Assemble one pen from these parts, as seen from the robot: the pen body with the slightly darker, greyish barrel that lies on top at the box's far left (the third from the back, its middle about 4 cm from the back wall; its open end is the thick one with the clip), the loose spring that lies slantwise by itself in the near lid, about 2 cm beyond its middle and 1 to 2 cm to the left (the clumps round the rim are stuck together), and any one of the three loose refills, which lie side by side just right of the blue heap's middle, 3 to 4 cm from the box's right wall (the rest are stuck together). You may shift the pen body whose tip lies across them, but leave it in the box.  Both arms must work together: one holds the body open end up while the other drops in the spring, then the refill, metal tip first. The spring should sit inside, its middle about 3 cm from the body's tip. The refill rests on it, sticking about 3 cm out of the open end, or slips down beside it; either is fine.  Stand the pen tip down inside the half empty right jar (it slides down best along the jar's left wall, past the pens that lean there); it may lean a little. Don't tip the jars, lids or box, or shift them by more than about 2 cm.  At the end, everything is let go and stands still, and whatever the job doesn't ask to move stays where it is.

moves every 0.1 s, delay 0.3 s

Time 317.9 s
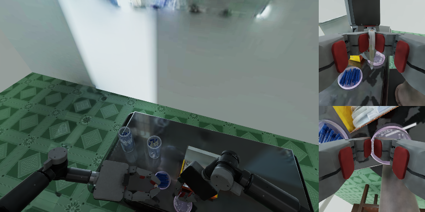C548 R527725297467594493567518428017e596622255 L500686297596528494494501400014e393622255 E500548

hold
hold
hold
hold
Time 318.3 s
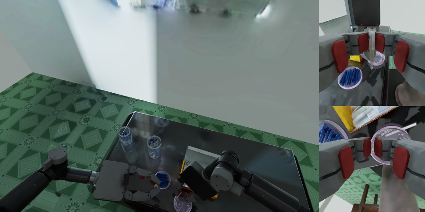C548 R527725297467594493567518428017e596622255 L500686297596528494494501400014e393622255 E500548

hold
hold
hold
hold
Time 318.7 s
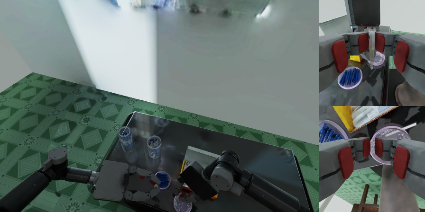C548 R527725297467594493567518428018e596622255 L500686297596528494494501400014e393622255 E500548

hold
hold
hold
hold
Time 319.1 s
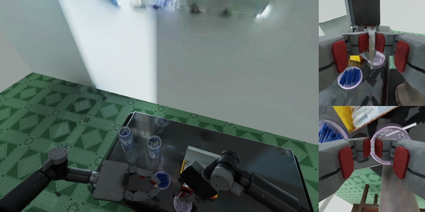C548 R527725297467594493567518428019e596622255 L500686297596528494494501400014e393622255 E500548

hold
hold
hold
hold
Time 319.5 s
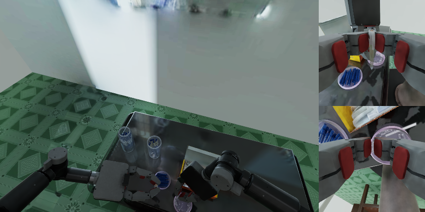C548 R527725297467594493567518428018e596622255 L500686297596528494494501400014e393622255 E500548

hold
hold
hold
hold
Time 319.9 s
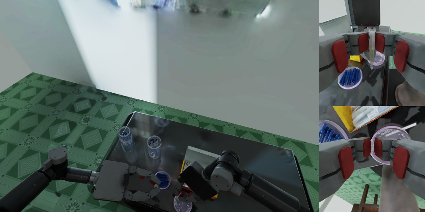C548 R527725297467594493567518428017e596622255 L500686297596528494494501400014e393622255 E500548

hold
hold
hold
hold
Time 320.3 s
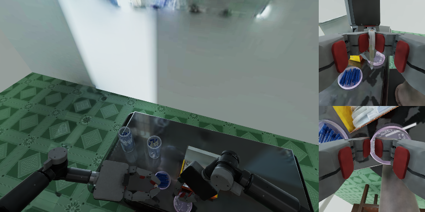C548 R527725297467594493567518428018e596622255 L500686297596528494494501400014e393622255 E500548

hold
hold
hold
hold
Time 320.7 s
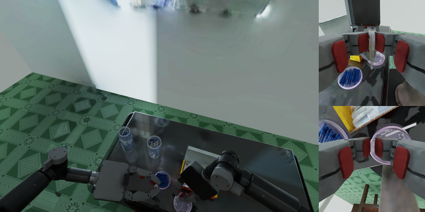C548 R527725297467594493567518428019e596622255 L500686297596528494494501400014e393622255 E500548

hold
R499501500
R499502499
R499502499
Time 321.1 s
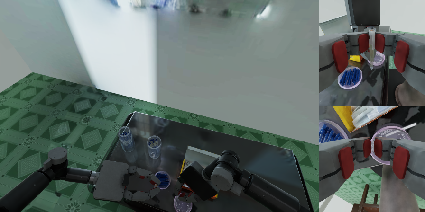C548 R527725297467594493567518428019e596622255 L500686297596528494494501400014e393622255 E500548

hold
hold
hold
hold
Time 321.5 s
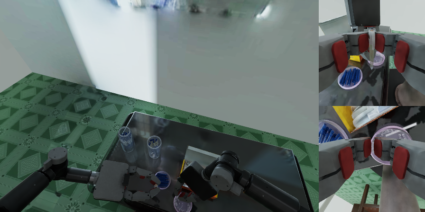C548 R526725298467594493566518428017e596622255 L500686297596528494494501400014e393622255 E500548

hold
hold
hold
hold
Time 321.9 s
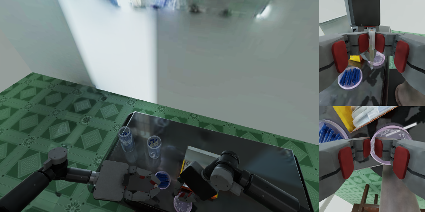C548 R526726297467594493566518428017e596622255 L500686297596528494494501400014e393622255 E500548

hold
R500501500
R500502500
hold
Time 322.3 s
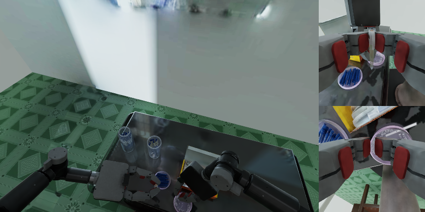C548 R526726297467594493566518428019e596622255 L500686297596528494494501400014e393622255 E500548

hold
hold
hold
hold
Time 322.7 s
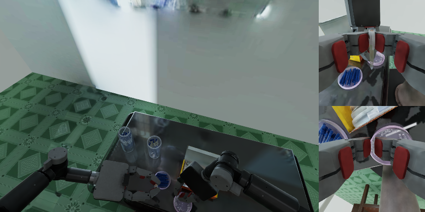C548 R526726297467594493566518428019e596622255 L500686297596528494494501400014e393622255 E500548

hold
hold
hold
hold
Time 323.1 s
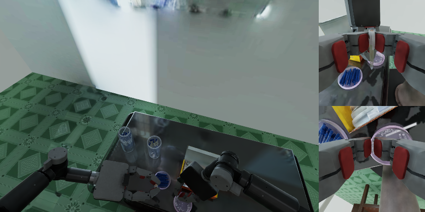C548 R526726297467594493566518428018e596622255 L500686297596528494494501400014e393622255 E500548

hold
hold
hold
hold
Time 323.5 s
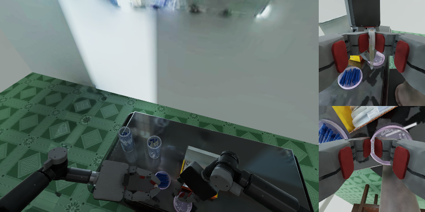C548 R526726297467594493566518428017e596622255 L500686297596528494494501400014e393622255 E500548

R500502500
R500501500
hold
hold
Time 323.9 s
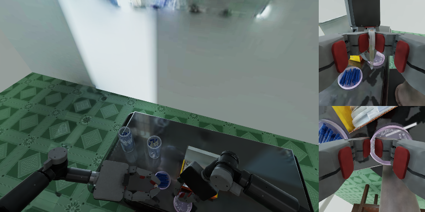C548 R526726297467594493567518428018e596622255 L500686297596528494494501400014e393622255 E500548

hold
hold
hold
hold
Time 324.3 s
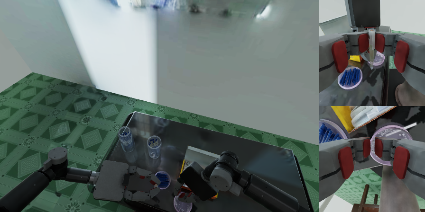C548 R526726297467594493567518428019e596622255 L500686297596528494494501400014e393622255 E500548

hold
hold
hold
hold
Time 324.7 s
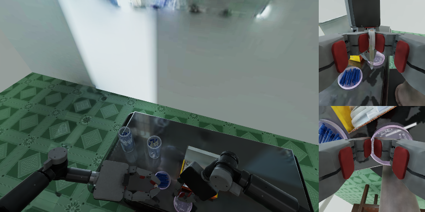C548 R526726297467594493567518428018e596622255 L500686297596528494494501400014e393622255 E500548

R500501500
R500502500
hold
hold
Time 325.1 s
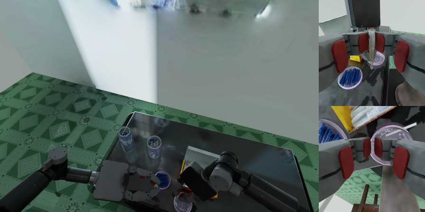C548 R526726297467594493567518428017e596622255 L500686297596528494494501400014e393622255 E500548

hold
hold
hold
hold
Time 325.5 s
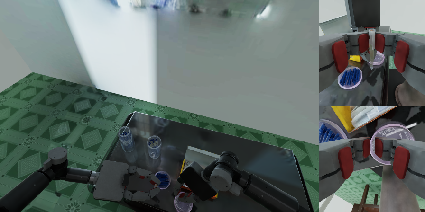C548 R526727297467594493567518428018e596622255 L500686297596528494494501400014e393622255 E500548

hold
hold
hold
hold
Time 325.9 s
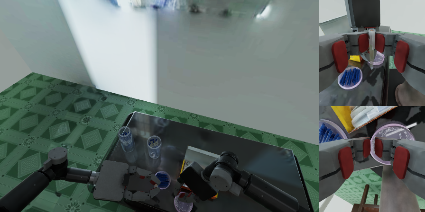C548 R526727297467594493567518428019e596622255 L500686297596528494494501400014e393622255 E500548

hold
hold
hold
R500501500
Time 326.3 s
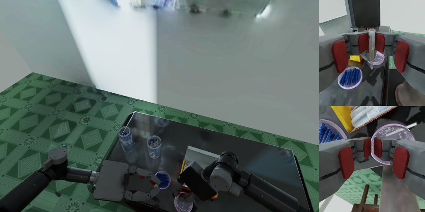C548 R526727297467594493567518428018e596622255 L500686297596528494494501400014e393622255 E500548

R500502500
hold
hold
hold
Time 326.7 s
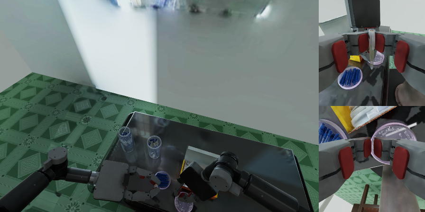C548 R526727297467594493567518428018e596622255 L500686297596528494494501400014e393622255 E500548

hold
hold
hold
hold
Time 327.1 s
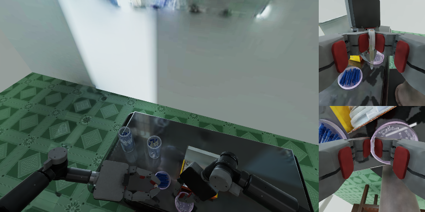C548 R526727297467594493567518428017e596622255 L500686297596528494494501400014e393622255 E500548

hold
hold
hold
hold
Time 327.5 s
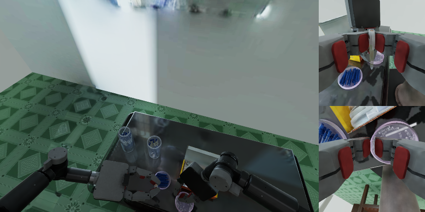C548 R526727297467594493567518428019e596622255 L500686297596528494494501400014e393622255 E500548

hold
hold
hold
hold
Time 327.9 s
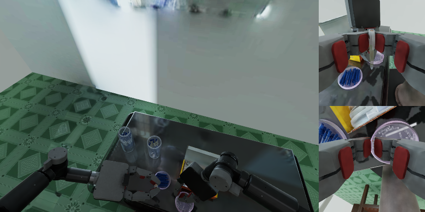C548 R526727297467594493567518428019e596622255 L500686297596528494494501400014e393622255 E500548

hold
hold
hold
hold
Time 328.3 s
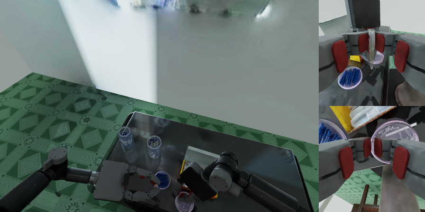C548 R526727297467594493567518428016e596622255 L500686297596528494494501400014e393622255 E500548

hold
hold
hold
hold
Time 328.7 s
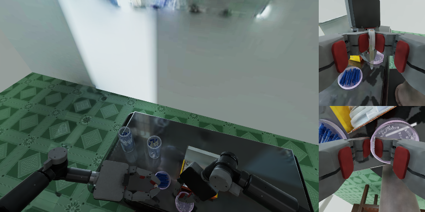C548 R526727297467594493567518428018e596622255 L500686297596528494494501400014e393622255 E500548

hold
hold
hold
hold
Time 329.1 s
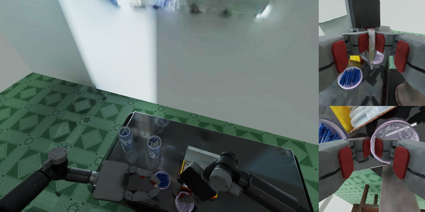C548 R526727297467594493567518428019e596622255 L500686297596528494494501400014e393622255 E500548

hold
hold
hold
hold
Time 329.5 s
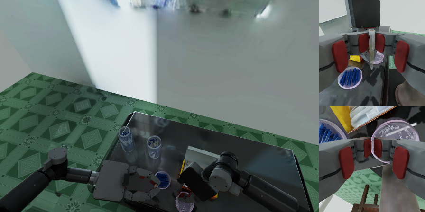C548 R526727297467594493567518428017e596622255 L500686297596528494494501400014e393622255 E500548

hold
hold
hold
hold
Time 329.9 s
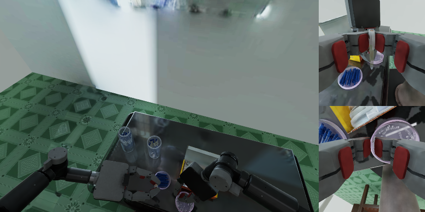C548 R526727297467594493567518428017e596622255 L500686297596528494494501400014e393622255 E500548

hold
hold
hold
hold
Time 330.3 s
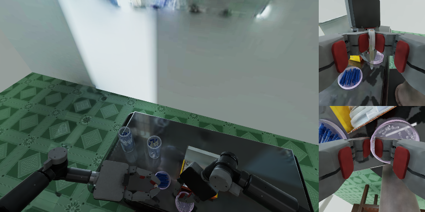C548 R526727297467594493567518428018e596622255 L500686297596528494494501400014e393622255 E500548

hold
hold
hold
hold
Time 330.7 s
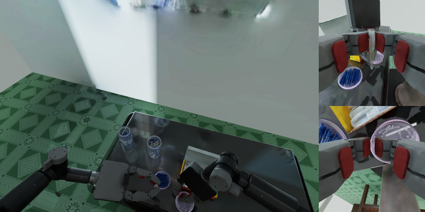C548 R526727297467594493567518428019e596622255 L500686297596528494494501400014e393622255 E500548

hold
hold
hold
hold
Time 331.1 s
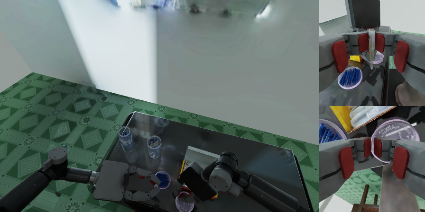C548 R526727297467594493567518428018e596622255 L500686297596528494494501400014e393622255 E500548

hold
hold
hold
hold
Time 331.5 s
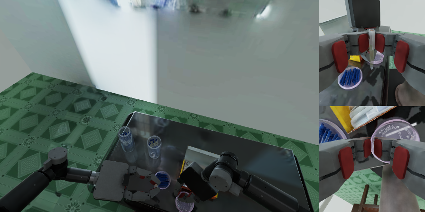C548 R526727297467594493567518428016e596622255 L500686297596528494494501400014e393622255 E500548

hold
hold
hold
R500499500
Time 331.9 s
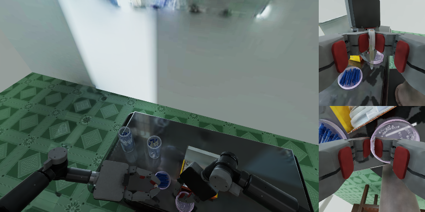C548 R526727297467594493567518428018e596622255 L500686297596528494494501400014e393622255 E500548

hold
hold
hold
R500499500
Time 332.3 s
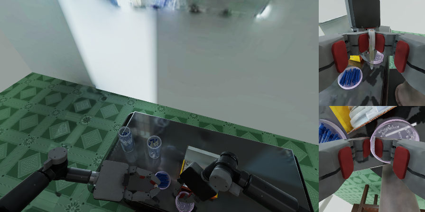C548 R526727297467594493567518428019e596622255 L500686297596528494494501400014e393622255 E500548

hold
hold
hold
R500500500
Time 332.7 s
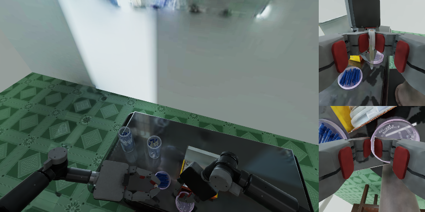C548 R526727297467594493567518428019e596622255 L500686297596528494494501400014e393622255 E500548

hold
hold
hold
hold
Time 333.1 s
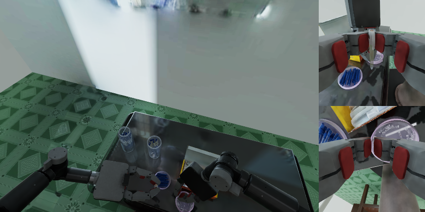C548 R526727297467594493567518428017e596622255 L500686297596528494494501400014e393622255 E500548

hold
hold
hold
hold
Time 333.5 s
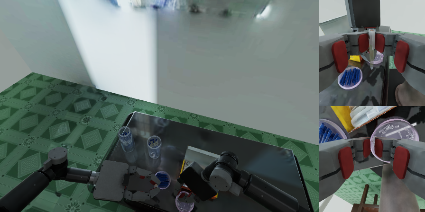C548 R526727297467594493567518428018e596622255 L500686297596528494494501400014e393622255 E500548

hold
hold
hold
hold
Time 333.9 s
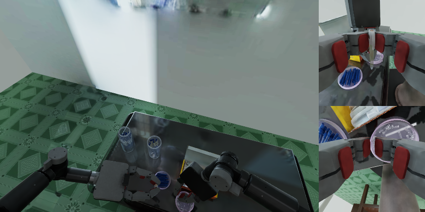C548 R526727297467594493567518428019e596622255 L500686297596528494494501400014e393622255 E500548

hold
hold
hold
hold
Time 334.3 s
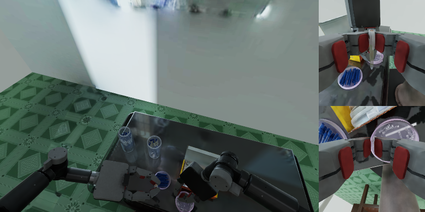C548 R526727297467594493567518428019e596622255 L500686297596528494494501400014e393622255 E500548

hold
hold
hold
hold
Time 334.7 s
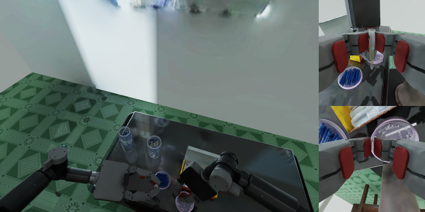C548 R526727297467594493567518428017e596622255 L500686297596528494494501400014e393622255 E500548

hold
hold
hold
hold
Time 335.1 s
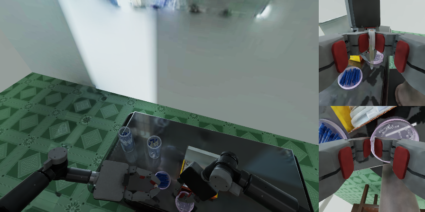C548 R526727297467594493567518428017e596622255 L500686297596528494494501400014e393622255 E500548

hold
hold
R500499500
hold
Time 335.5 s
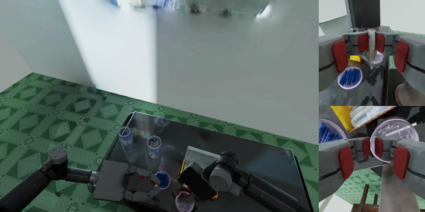C548 R526727297467594493567518428019e596622255 L500686297596528494494501400014e393622255 E500548

hold
hold
hold
hold
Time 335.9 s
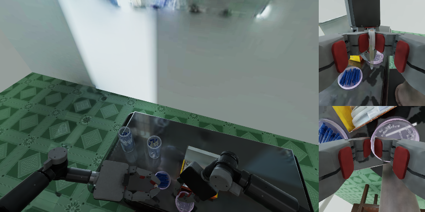C548 R526726297467594493567518428019e596622255 L500686297596528494494501400014e393622255 E500548

hold
hold
hold
hold
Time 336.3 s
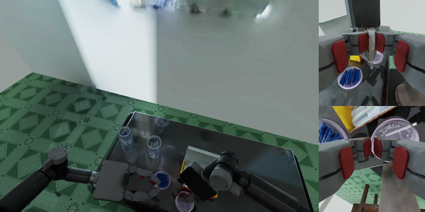C548 R526726297467594493567518428017e596622255 L500686297596528494494501400014e393622255 E500548

hold
hold
hold
hold
